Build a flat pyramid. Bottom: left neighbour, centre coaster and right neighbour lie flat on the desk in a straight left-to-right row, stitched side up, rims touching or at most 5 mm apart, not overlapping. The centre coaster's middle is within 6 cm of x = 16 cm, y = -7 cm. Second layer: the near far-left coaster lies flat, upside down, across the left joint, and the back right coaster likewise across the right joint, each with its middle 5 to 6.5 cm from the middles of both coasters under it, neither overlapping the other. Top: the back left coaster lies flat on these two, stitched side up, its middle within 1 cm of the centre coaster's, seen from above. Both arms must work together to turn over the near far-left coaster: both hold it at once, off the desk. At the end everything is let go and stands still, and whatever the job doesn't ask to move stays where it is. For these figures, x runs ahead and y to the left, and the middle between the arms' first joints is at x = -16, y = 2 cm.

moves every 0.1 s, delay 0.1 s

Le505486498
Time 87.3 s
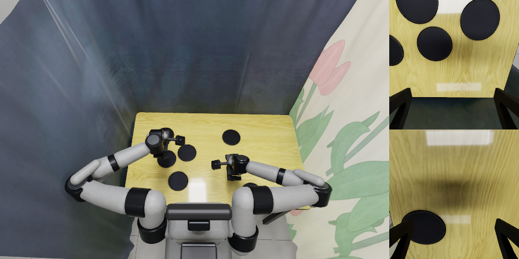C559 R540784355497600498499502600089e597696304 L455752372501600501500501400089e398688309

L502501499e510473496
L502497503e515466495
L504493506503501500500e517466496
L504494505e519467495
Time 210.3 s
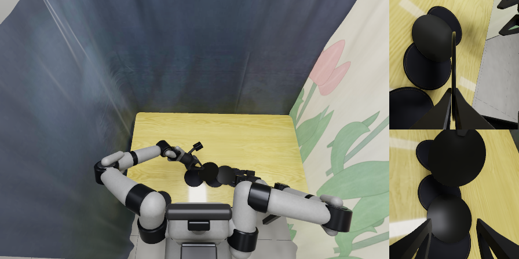C559 R541780347430558541519459589048e599683282 L504783359578559477529434431003e411703327

R503500501 L495510499477478505497
L495510499477478505497
L497508498479480505497
L496508499481483505497
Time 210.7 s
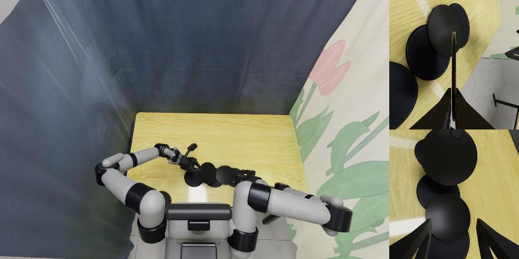C559 R541780347431559542519458589048e599683282 L502787359579558483552421468003e411707327

L498505498488489502497
L499505497493494501497
L500511498496497500497
L500517501
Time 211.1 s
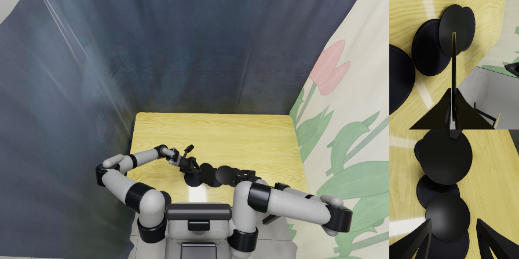C559 R542780347431559542519458589048e599683282 L501788359579559485558419488003e411708327

L501513500
L504503499
L504498501
L503498501
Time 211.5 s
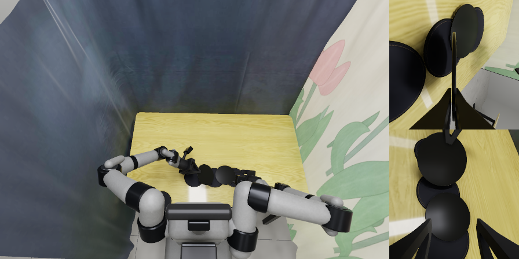C559 R542780347431559542519458589048e599683282 L500793359579560485559420490003e411711327

L503498501
L502499501
hold
hold
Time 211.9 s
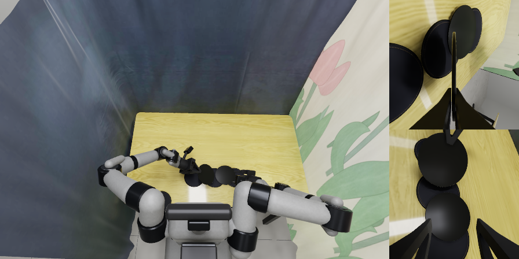C559 R542780347431559542519458589048e599683282 L501793359579559485558419490003e411711327

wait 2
L500500500
L501501499
L501508499
L501515499
L501513498500500500514
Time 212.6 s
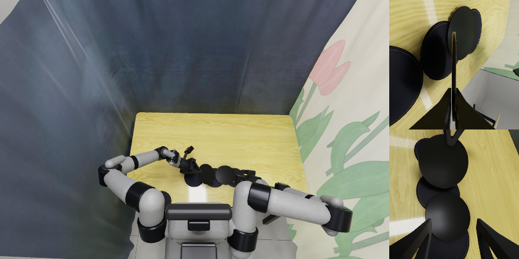C559 R542780347431559542519458589048e599683282 L501794359580559486558419488003e412711327

L500506498500500500509
L500501499500500500507
hold
hold
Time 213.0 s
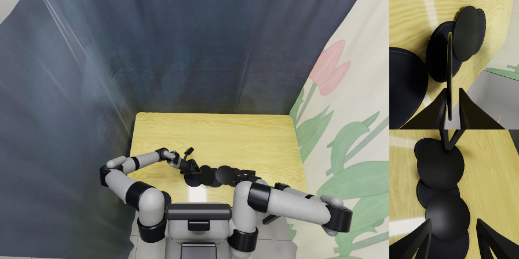C559 R542780347431559542519458589048e599683282 L501796359580559486558419488013e412713327

hold
L495510500501500508516
L491519501502500515516
L492523500502500518526
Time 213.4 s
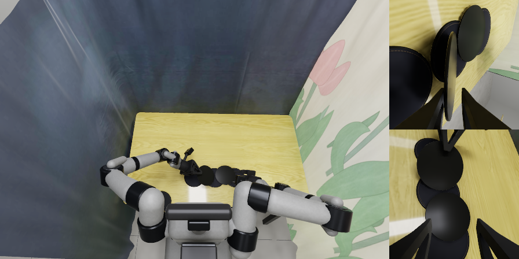C559 R542780347431559542519458589048e599683282 L500799359576564486563423488023e413713328

L494520504503500517517
L485510505502500510510
L474499506501500503500
L468485512504505501500
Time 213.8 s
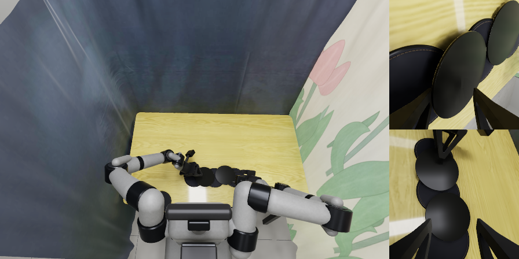C559 R542780347431559542519458589048e599683282 L497805359564576488574435485044e415713330

L468477516508510502500
R488501499502498496500 L478474524515517501500
R475503498503495492500 L484476528519523501500
R453502496506490487500 L483481524519526503500e505474503
